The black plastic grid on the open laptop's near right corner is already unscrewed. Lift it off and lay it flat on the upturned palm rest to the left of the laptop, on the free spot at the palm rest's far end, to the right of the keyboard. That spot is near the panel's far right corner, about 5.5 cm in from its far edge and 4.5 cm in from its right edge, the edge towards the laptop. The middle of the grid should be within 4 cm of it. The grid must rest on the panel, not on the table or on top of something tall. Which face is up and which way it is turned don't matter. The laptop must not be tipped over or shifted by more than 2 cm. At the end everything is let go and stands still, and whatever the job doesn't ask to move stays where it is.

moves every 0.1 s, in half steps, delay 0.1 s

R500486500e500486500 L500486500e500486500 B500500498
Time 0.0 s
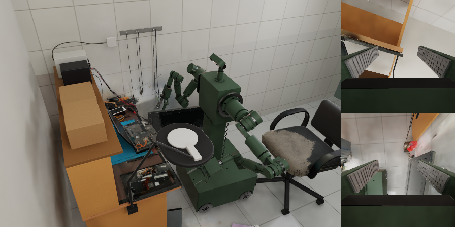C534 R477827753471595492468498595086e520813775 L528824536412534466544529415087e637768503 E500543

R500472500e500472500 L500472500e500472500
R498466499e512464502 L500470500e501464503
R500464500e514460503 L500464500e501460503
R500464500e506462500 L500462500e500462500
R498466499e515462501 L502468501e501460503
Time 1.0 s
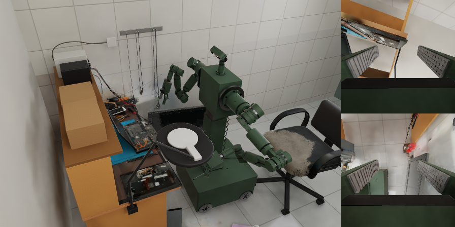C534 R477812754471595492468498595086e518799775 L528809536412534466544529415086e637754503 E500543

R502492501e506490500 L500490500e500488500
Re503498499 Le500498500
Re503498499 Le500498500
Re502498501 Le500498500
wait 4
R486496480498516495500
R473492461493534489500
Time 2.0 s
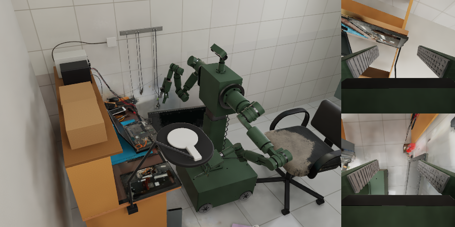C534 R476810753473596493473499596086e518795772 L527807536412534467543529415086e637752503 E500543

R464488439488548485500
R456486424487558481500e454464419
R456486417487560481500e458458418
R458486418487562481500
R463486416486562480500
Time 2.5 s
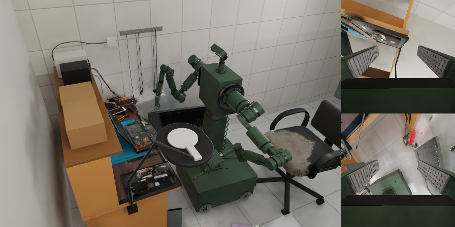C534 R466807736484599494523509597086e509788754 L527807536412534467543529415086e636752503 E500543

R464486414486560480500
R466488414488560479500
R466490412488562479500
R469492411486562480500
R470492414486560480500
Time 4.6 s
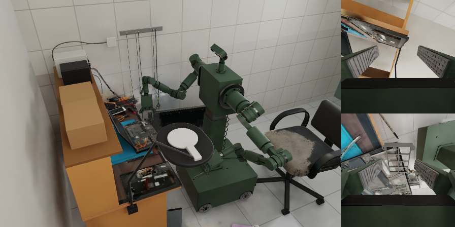C534 R451816687505597475599499515074e507773727 L527807536412534467543529415086e637752503 E500543

R500500500500500500493
R500500500500500500495
R500500500500500500493
R502500501500500500493
R500498500500500500495
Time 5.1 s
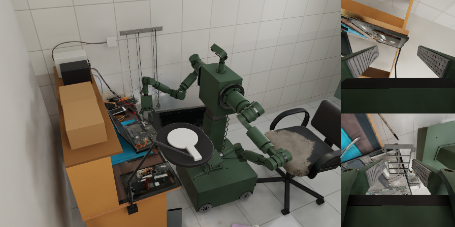C534 R451817687505597474599499515063e506773728 L527807536412534467543529415086e637752503 E500543

R500498500500500500493
R500498500500500500493
R500500500500500500495
R500500500500500500493
R500500500500500500495
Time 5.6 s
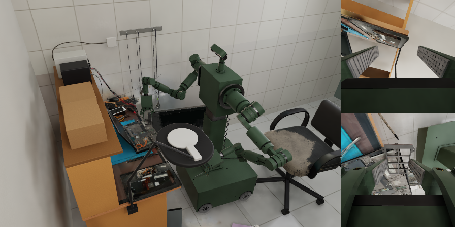C534 R451817687505597474599499515054e506773728 L527807536412534467543529415086e637752503 E500543

R500500500500500500495
R500498500500500500506
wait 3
R502482501
R502466501
R508438503
R513418505
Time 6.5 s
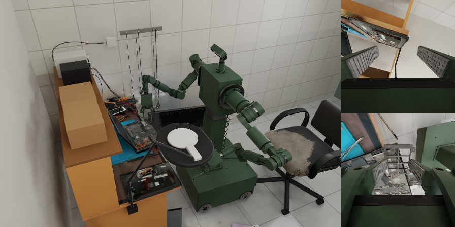C534 R452811687505597475599499515054e505771728 L527807536412534467543529415086e637752503 E500543

R521428507
R530444510e491490501
R519472506e493498508
R501494503
hold
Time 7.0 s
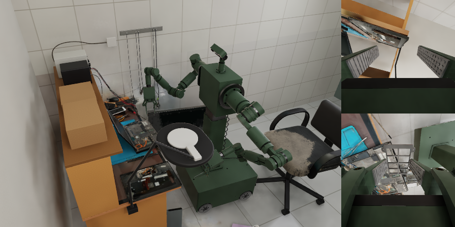C534 R457798689505597474599499515054e502767726 L527807536412534467543529415086e637752503 E500543

hold
B503503506
B506507511
B509510517
B512513519
B512514521
B513515521
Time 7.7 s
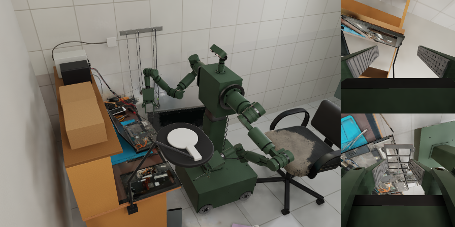C534 R456798683505597475598499518054e500767721 L529807532413534465545529416086e640752501 E500543

B512515521
B512515521
B512515522
B512514522
B513514521
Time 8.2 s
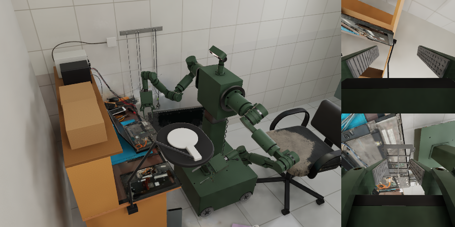C534 R453798669507597475597499523054e496767710 L535807522415534460550529418086e647752498 E500543

B513514521
B513514521
B512515521
B512515522
B512515522
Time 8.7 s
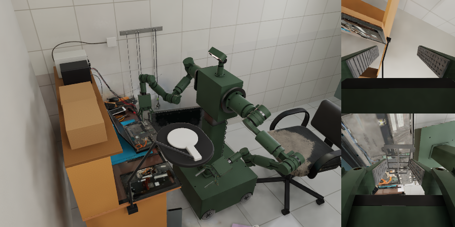C534 R452798658508597475596499527054e493767700 L540807514417534456553529421086e653752495 E500543

B512515522
B513514522
B513514521
B513514521
B512514521
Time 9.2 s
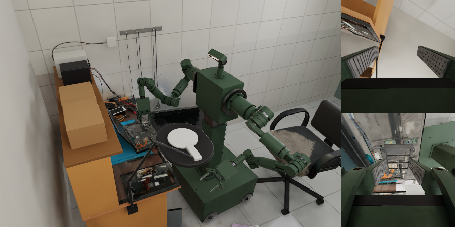C534 R451798645509597476595499532054e490767689 L547807506419534452557529423086e660752492 E500543

B512514521
B512514522
B512514522
B513515521
B513515522
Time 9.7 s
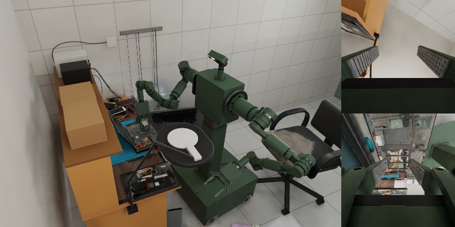C534 R451798632510597476593499537054e487767679 L553807498421534448561529426086e667752490 E500543

B513515521
B513514521
B512514521
B512514522
B512514522
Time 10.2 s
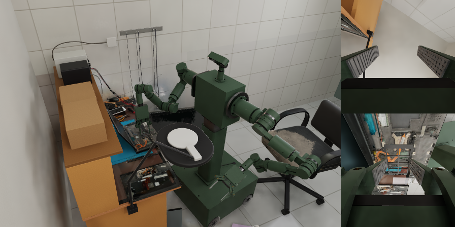C534 R451798619511597477591499541054e485767667 L560807490424534444565529429086e674752488 E500543

B512514522
B513514522
B513514521
B513514521
B513514521
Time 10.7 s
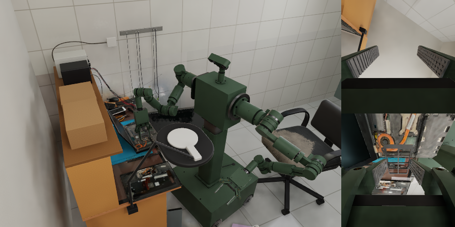C534 R452798607512597477589499546054e484767656 L567807483427534441568529433086e682752487 E500543

B512514521
B512514521
B512514522
B513514522
B513514522
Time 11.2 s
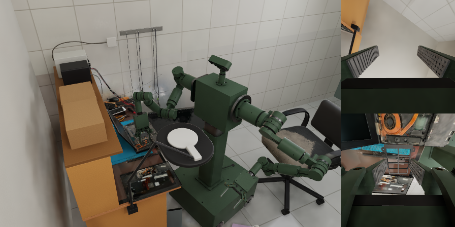C534 R454798594513597478587499550054e483767645 L575807477430534437571529436086e689752485 E500543

B513515522
B513515521
B513514521
B513514521
B513514522
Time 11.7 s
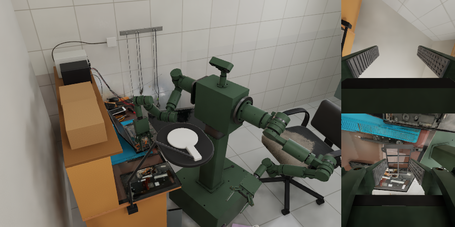C534 R457798580515597479584499555054e483767633 L584807469433534433575529440086e697752484 E500543

B513514521
B513514521
B513514521
B512514521
B512514522
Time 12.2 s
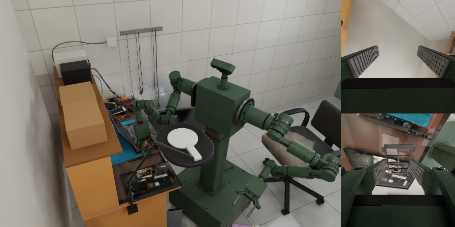C534 R459798569516597479581499558054e483767623 L591807464436534431577529443086e704752484 E500543

B512514522
B513514522
B510510516
B507507510
B504503505
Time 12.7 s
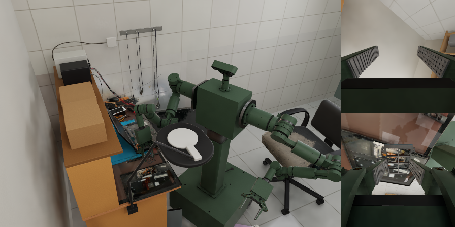C534 R463798557517597480578499562054e484767612 L599807459440534428580529447086e710752484 E500543

hold
hold
hold
hold
R480502489500514500500
R462508478500530500500
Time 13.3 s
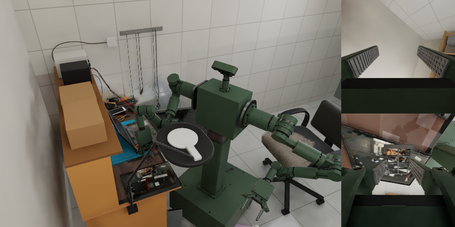C534 R462798555516597480579499561054e484767611 L601807458440534427580529448086e712752484 E500543

R444514466500544500500
R431516457500554500500
R425520457500558500500
R428522457501558502500e474486504
R433532460503556500500e476490505
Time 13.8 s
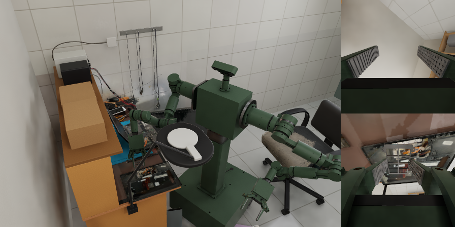C534 R445803544505597474598500518054e481765610 L600807458440534427580529448086e712752484 E500543

R432540464500556500500
R451558474500546500500
R469574482500534500500
R486558493502516499500
R498534501
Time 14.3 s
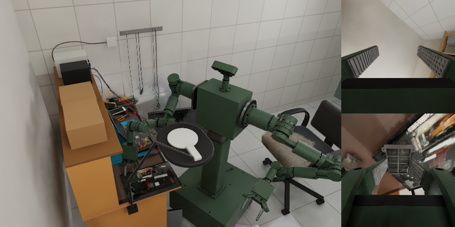C534 R432817537494597475597500477054e479765611 L600807458440534427580529448086e712752484 E500543

R500514500
hold
hold
hold
R500502503500500500514
R500502503500500500513
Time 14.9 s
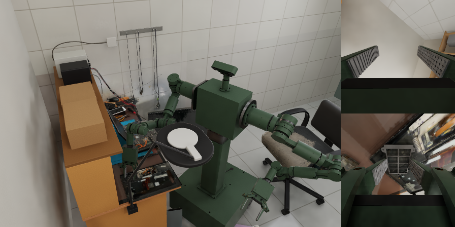C534 R432820536494597475597500477055e479766612 L600807458440534427580529448086e712752484 E500543

R501500502500500500510
hold
hold
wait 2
R500482500500500500505
R501464502500500500505
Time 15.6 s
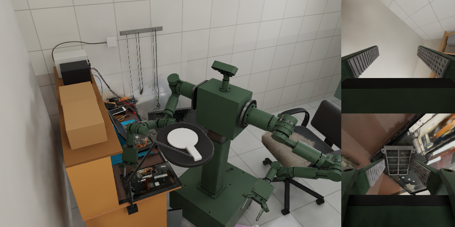C534 R432819537494597475597500477065e479766612 L600807458440534427580529448086e712752484 E500543

R512440508500500500511
R522426516500500500509
R526440517498500501506
R528460520
R517482514e498506507
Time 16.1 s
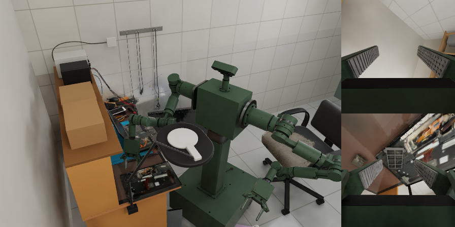C534 R437805541494597475597500477074e480763610 L600807458440534427580529448086e712752484 E500543

R504496502e490502506
hold
hold
hold
hold
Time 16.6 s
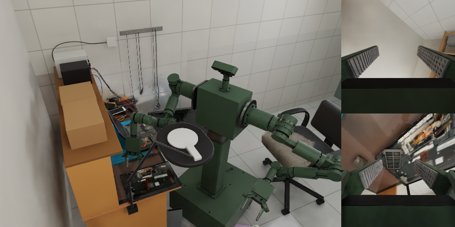C534 R438804542494597475597500477074e479764611 L600807458440534427580529448086e712752484 E500543

hold
hold
hold
hold
hold
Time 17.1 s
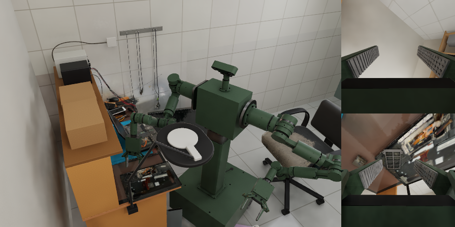C534 R438804542494597475597500477074e479764611 L600807458440534427580529448086e712752484 E500543

hold
hold
hold
hold
hold
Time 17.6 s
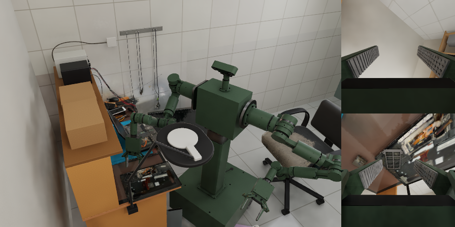C534 R438804542494597475597500477074e479764611 L600807458440534427580529448086e712752484 E500543

done
